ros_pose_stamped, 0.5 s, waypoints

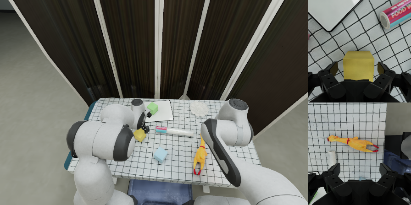R 331 -257 321, 1 1 -100, -100 3 -1, 85. L 491 174 87, -1 -1 -100, -54 -84 1, 84. Camera -44 38 1094, 62 4 -78, 7 -100 0
right_pose: {position: {x: 0.3312, y: -0.2569, z: 0.3212}, orientation: {x: -0.695, y: 0.719, z: -0.002, w: 0.008}}
right_gripper: {position: 0.0850}
left_pose: {position: {x: 0.4909, y: 0.1737, z: 0.0871}, orientation: {x: 0.959, y: -0.282, z: -0.004, w: 0.005}}
left_gripper: {position: 0.0844}

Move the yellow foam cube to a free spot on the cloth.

left_pose: {position: {x: 0.4803, y: 0.1769, z: 0.1934}, orientation: {x: 0.960, y: -0.282, z: -0.001, w: 0.002}}
left_gripper: {position: 0.0845}
